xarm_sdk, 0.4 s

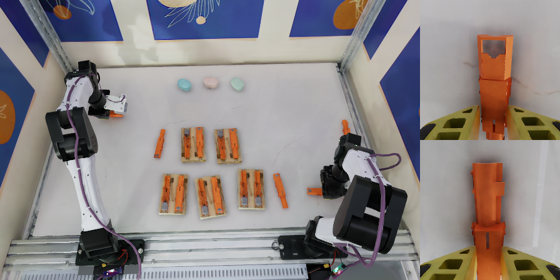R 173 -382 20, 0 -1 -100, -100 9 0, 18. L 519 393 22, 21 -1 -98, -98 7 -21, 19. Camera -178 -4 954, 51 0 -86, -3 -100 -2
right.set_servo_cartesian([172.5, -381.9, 19.8, -180.0, -0.4, -95.3])
right.set_gripper_position(163)
left.set_servo_cartesian([519.1, 393.0, 21.8, -167.8, 0.3, -93.9])
left.set_gripper_position(170)

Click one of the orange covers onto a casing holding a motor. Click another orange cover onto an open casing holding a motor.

right.set_servo_cartesian([173.6, -368.6, 76.1, -180.0, -0.6, -87.6])
right.set_gripper_position(32)
left.set_servo_cartesian([509.7, 377.6, 79.0, -167.8, 0.1, -85.8])
left.set_gripper_position(56)
